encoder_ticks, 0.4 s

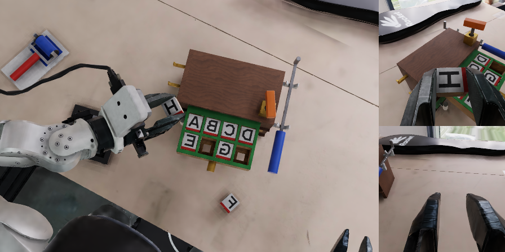R joints 47 -65 -18 -30 62 -19 1, 235 -267 140, 96 17 -20, 17 -99 0, 28. L joints -29 87 -20 -55 -95 17 33, 266 72 193, 78 -52 -35, -55 -84 4, 27. Camera 146 -27 832, 17 10 -98, 50 -87 0
2583,1307,1848,1707,2757,1830,2060,28,1715,3038,1818,1418,968,2240,2428,27

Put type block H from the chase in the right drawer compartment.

2583,1307,1848,1707,2757,1830,2060,28,1399,2851,1678,1567,946,2478,2312,0
